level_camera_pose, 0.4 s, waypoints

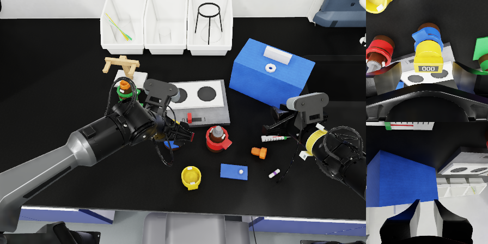R 226 560 340, -27 48 83, -96 -9 -26, 22. L -67 559 290, 15 90 40, -94 1 34, 79. Camera 697, -4 87 48, 100 4 0
R557640335473548583404491474022 L483640322515590540406501534079

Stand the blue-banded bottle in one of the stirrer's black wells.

L483639323516590540406501534080
